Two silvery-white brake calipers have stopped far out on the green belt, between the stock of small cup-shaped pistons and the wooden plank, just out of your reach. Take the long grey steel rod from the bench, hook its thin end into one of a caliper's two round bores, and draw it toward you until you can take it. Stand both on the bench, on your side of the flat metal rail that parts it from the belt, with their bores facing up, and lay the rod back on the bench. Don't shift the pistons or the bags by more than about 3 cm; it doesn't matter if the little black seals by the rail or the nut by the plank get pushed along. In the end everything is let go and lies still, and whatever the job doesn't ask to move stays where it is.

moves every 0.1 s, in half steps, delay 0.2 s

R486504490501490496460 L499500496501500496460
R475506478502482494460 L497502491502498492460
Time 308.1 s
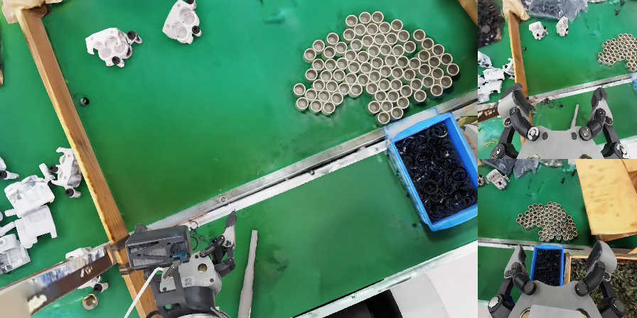C587 R594648283464556574590500544121e647642171 L476645240485561578598501517120e477627115

R460512465501472490460 L492504485504498487460
R451514456502466488460 L493504481505498483472
R447516453504464487472 L489504476508496481484
R447516453504462487488 L491506474508496480495
R447516453502462486500 L489508474506494479500
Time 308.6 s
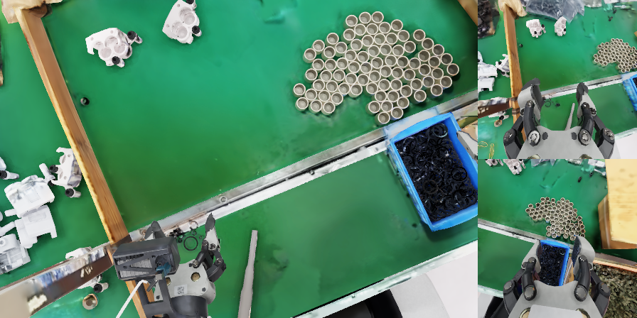C587 R586650276453558566578492563055e651641171 L476645237492560580598490518063e479627110

R447516453502462486500 L489506474506494479500
R447516453504462487500 L487506473506496479500
R449516455504464487500 L487508473506496479500
R447514455502464488500 L485508473506494479500
R447514455502462486500 L487508473506494479500
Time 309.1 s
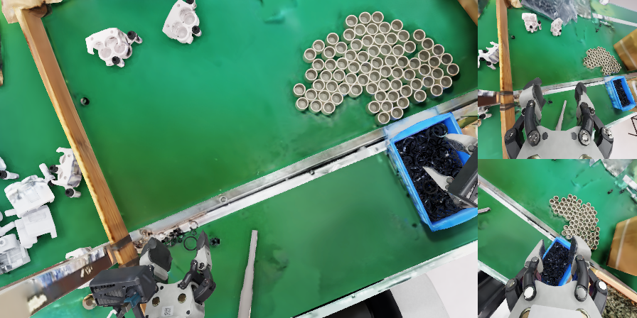C587 R571655264440563549550482585048e656639175 L474646231501555584593469519061e486627102

R449514455504462487500 L487508473506496479500
R447514455504462487500 L487508473506496479500
R447516455504464487500 L485508473506494479500
R447514455504464487500 L485510473506494479500
R447514455502462488500 L485510473506494479500
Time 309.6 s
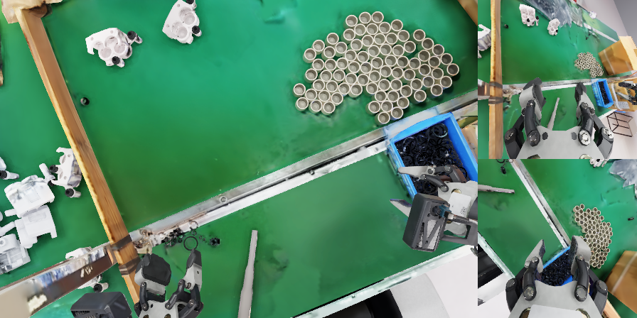C587 R557659252435570529516476596048e654638184 L473647225509548587585450519061e492626096

R446512457503462489500 L487508473506496479500
R448514457504464487500e479486563 L487508473506496479500
R445514452504462487500e479478571 L487510473504494480500
R450514458507462485500 L489508476503496482500
R450514458504462487500 L490506478505498485500
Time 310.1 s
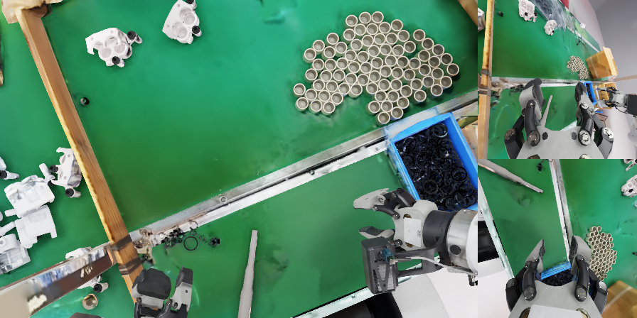C587 R543663239437577508480474595048e647636196 L470649219515540590573433518061e498626092

R446516457502462488500e454476561 L491506483503496489500
R446518457504464487500e455468568 L494506486503496490500
R449522460507462485500 L496504493
R449524455504462487500 L497504497
R470514476502478492500
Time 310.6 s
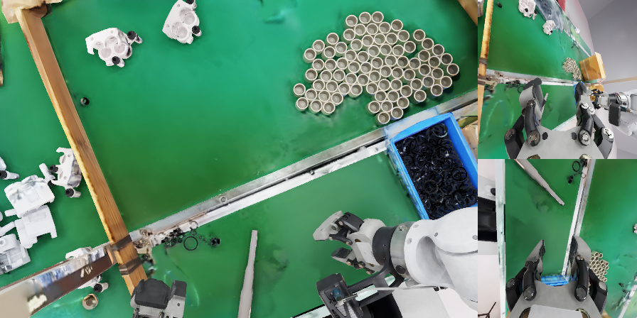C587 R530668227448585490446476581048e637631210 L469649215517535592564425517061e501625090

R468516476502478492500e465466542
R458526465503470489500e448456549
R471518479505478491500
R470520476502478492500
R460530465503470489500e434454532
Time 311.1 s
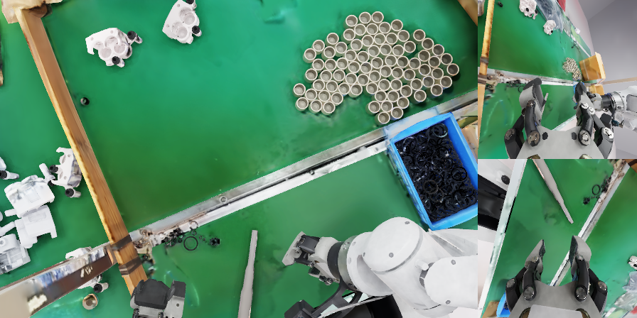C587 R520673218459589480426480564048e623625219 L469650215517535592564425517061e501625090

R467520469502478492500e449448537
R473520486507476492500
R466528475505472489500
R471520479505478491500
R477518487507482492500e436436512
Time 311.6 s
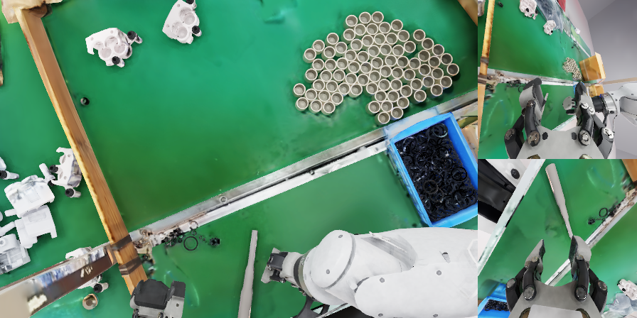C587 R511680209471592473412486546048e609615224 L469650215517535592564425517061e501625090

R479520487504482493500
R478516489506482493500
R484514491504486493500e447454490
R488510492504488495500e457458491
R489508501505492497500
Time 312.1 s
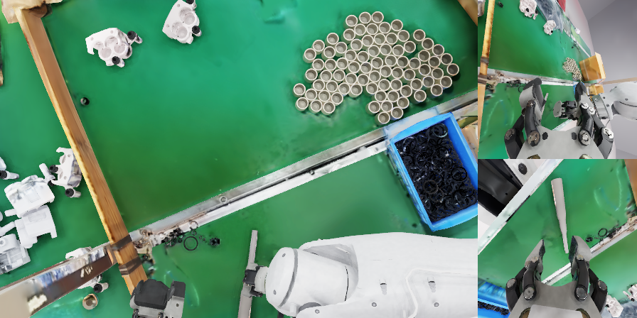C587 R504684203481594470405491530048e593602225 L469650215517535592564425517061e501625090

R492508500503494497500
R492506493501492496500
R491506495503492497500
R492508498503492497500
R494506498
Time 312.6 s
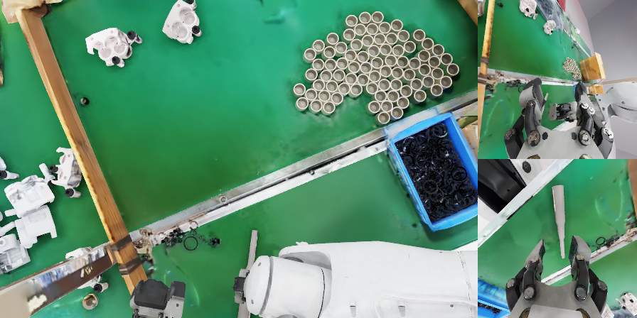C587 R502686201486594470403493523048e585595222 L469650215517535592564425517061e501625090

hold
hold
hold
hold
R497518495
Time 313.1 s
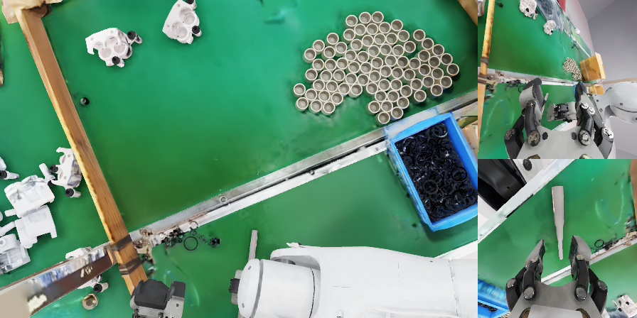C587 R500687201488595471402494520048e581594219 L469650215517535592564425517061e501625090

R493538489
R494546486
R493540488
R495532490
R496524493
R498520493e489500486
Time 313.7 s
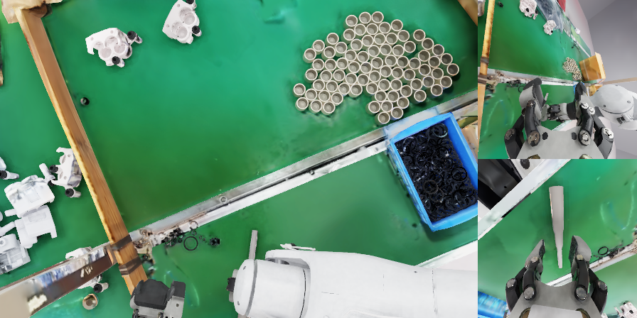C587 R499695199488595471402494520048e578598214 L469650215517535592564425517061e501625090

R497516495e489500488
R498514499
R496516499
R498516493
R495512488
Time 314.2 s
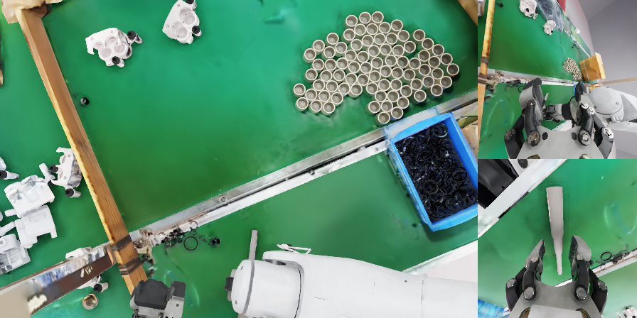C587 R498700199488595472402494520048e576600210 L469650215517535592564425517061e501625090

R497506491498502501460
R498502491498502501460
R501502498500500500466
R500502500500500500477
R500502500500500500477
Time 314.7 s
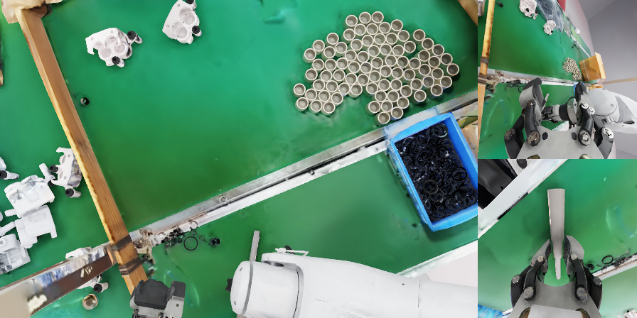C587 R498702197488595471402493520023e576603208 L469650215517535592564425517061e501625090

R500502500500500500477
hold
hold
hold
hold
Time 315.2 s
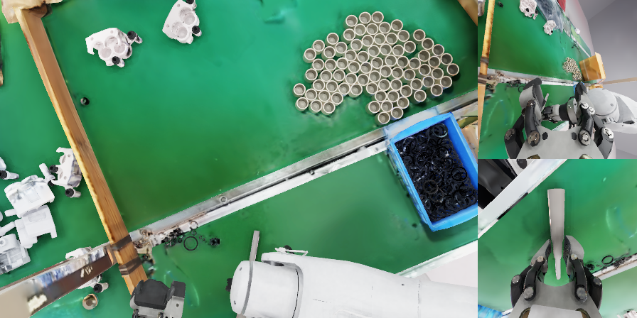C587 R498702197488595471402494520024e577603209 L469650215517535592564425517061e501625090

R504476507500504500490 L504504499502500492500
R506452514 L511508499505498483500
R505432526499508502490 L513514500506496479500
R503428532501510502490 L516514503507496477500
R505428533501510502490 L516514503507498477500
R499454518501506502490 L510510503504500487500
R503460526501512504490e514456529 L510510503504498487500
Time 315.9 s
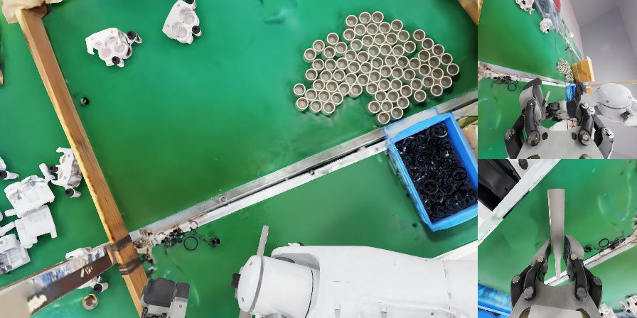C587 R500690202487595472404494527024e582597219 L472652214520527594550415514061e505626091

R509452538501518502490e524446539 L516508503508496481500
R517444561506520500490 L518514503507496477500
R507462540503514503490 L511510503505498485500
R506468535501514502490 L511510503505498483500
R513466548501524502490 L518510503509498476500
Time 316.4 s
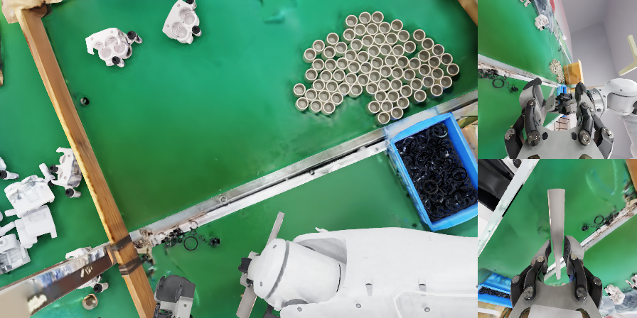C587 R503679212482595476409492540024e588587227 L474654214521519596536407511061e509628092

R511466555503524503490 L518514503506498479500
R512468556503524503490e529466523 L519516506507496477500
R512464556503528503490e531466522 L523514507510496474500
R517470555506522502490 L521516506507498477500
R511474545503520503490 L530514517505498485500
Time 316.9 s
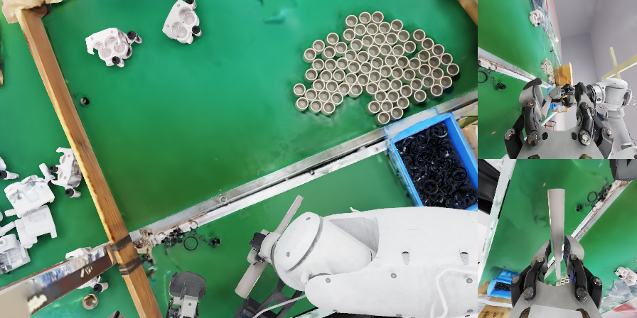C587 R506672223476595482419491558024e595582233 L478657215520508598517401505061e513629094

R508474536501518502490 L540514527505498489500
R506476537501516502490 L544512528505500489500
R503478530501514502490 L533510522503500490500
R502484521501510502490 L524506518502500494500
R501486517501508502490 L518504516
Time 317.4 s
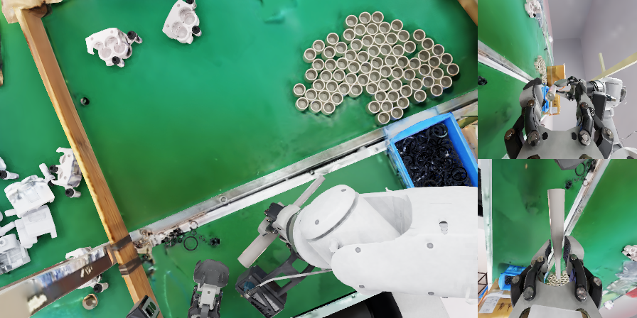C587 R510667234473596489430488571024e601578236 L486661219519501598503400500061e518631098

R500486515499506502490 L516502515
R500486513499506502490 L517502513
R498488512501506502490 L515502513
R500488513 L513502512
R499488510501504502490 L513500512
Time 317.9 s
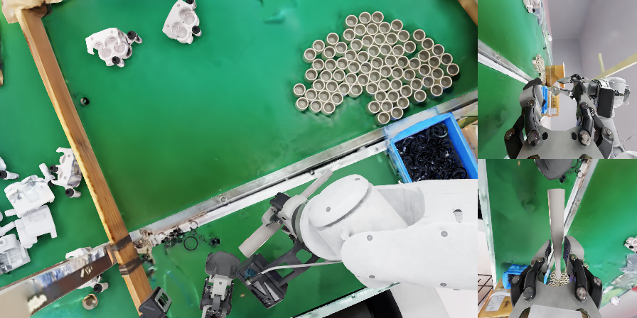C587 R512665238472596491435488575024e603577237 L491662222519500598502400500061e520632100

R498488512499506502490 L513500512
R496490507 L508500509
R496492505 L503498505
R497492503
R498492501
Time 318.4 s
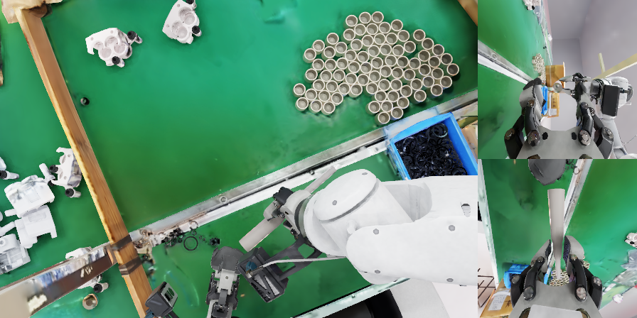C587 R512664240471595492438487577024e604577238 L493662223519500598502400500061e521632101

R496492501
R496494501
R498496501
hold
hold
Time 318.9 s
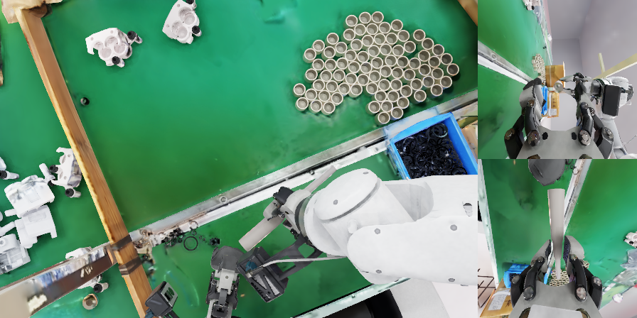C587 R512663240471595492438487577024e604577238 L493662224519500598502400500061e522632101

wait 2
L514502510500500500490
L526502518500500500490
L531500522501500498494
L524498518
L520498516
L515500513
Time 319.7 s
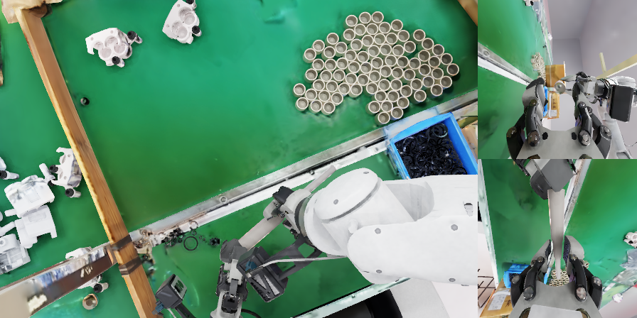C587 R512663240471595492438487577024e604576238 L497663227519500598502400500051e523633103

L514500510
L512502508
L512502508
L512502510
L510500507
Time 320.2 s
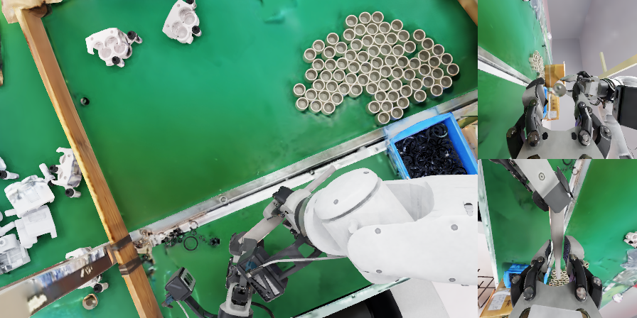C587 R512663240471595492438487577024e604576238 L501663230519500598502400500051e525633104

L505500504500500500460
L502500501500500500460
L500500500500500500463
L500500500500500500476
L500500500500500500476
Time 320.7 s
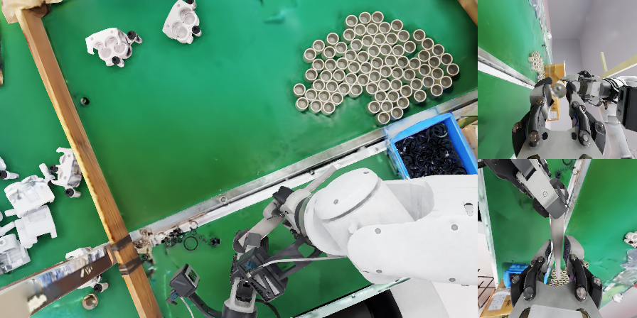C587 R512663240471595492438487577024e604576238 L502663231519500598502400500025e526633105

L500500500500500500476
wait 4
R500500500500500500529
R500500500500500500529
R500500500501500498524
R502504501501500498506
hold
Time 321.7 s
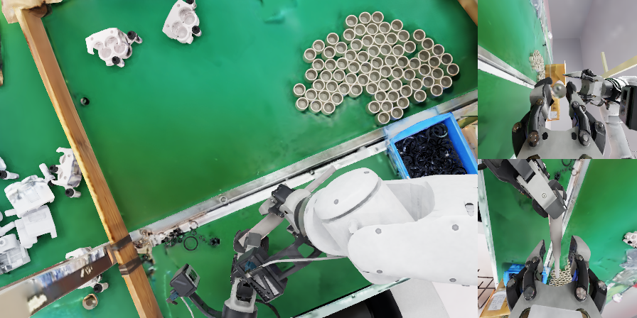C587 R512663240470595492438487577049e605576238 L502663231519501598502400501025e526633105

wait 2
R508476500500504500500
R514452502499506502500
R526440516500516508500
R543444525499524510500
R536462519498518506500
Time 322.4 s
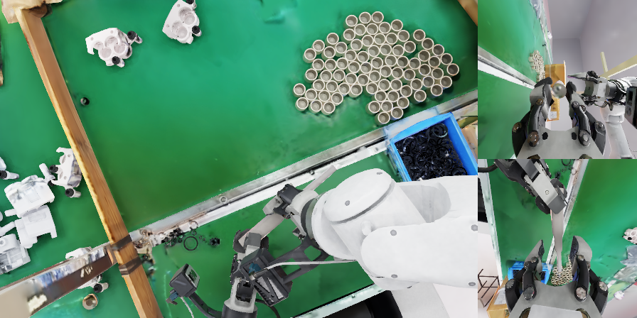C587 R514657240469595493441487580052e608574239 L502663231519501598502400500025e526633105

R539480522498522508500 L481490509496500507490
R550490530497532511500e581516510 L462480516492498514490
R557494534497532511500e584520506 L444468525491496522490
R549496525497528511500 L441464528490494526490
R538496520497522510500 L448466526493496523490
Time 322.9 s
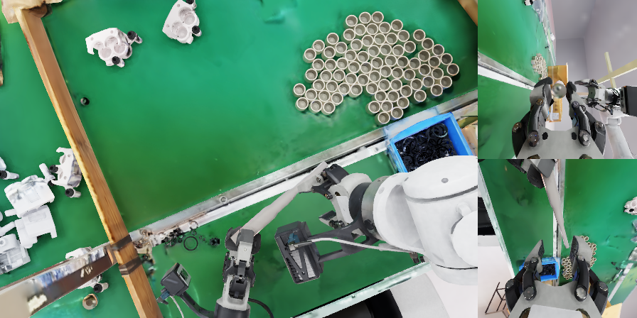C587 R526651248461592500463484592052e625572242 L498661233518506598508400505025e524634106

R537494522497522510500 L450464527493496523490
R543494525497524510500 L445466531488496526490
R539496522498522508500 L450466529491496522490
R535496521498522508500 L451464531493496525490
R539496522495526509500 L447468536488494528490
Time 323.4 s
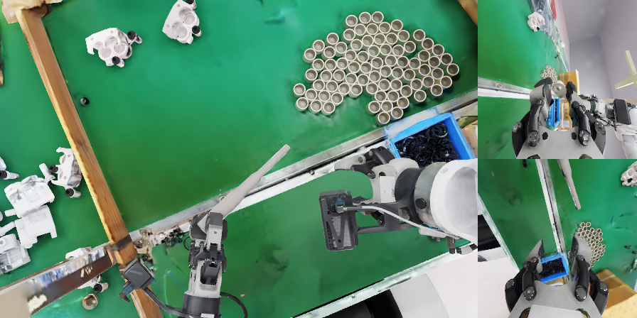C587 R537650254454588508486484598052e641574241 L485654240512519597528405515025e515636110

R534498519495522509500e546520487 L457466533493496523490
R529500515498520508500e539522487 L461466534493496523490
R529502515498522508500 L453472538488494528490
R522502511498516506500 L463468533492498520490
R522502511498516508500 L466468538492498520490
